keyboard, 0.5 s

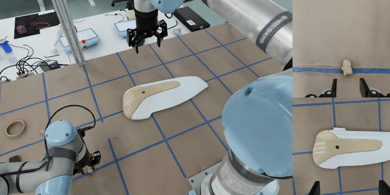R 8 464 606, 4 100 8, 94 -7 34, 89. L -232 772 238, 0 100 0, 90 0 44, 39. Camera 828, 0 79 62, 100 0 0

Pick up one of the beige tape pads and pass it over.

L> f35 w1 x1
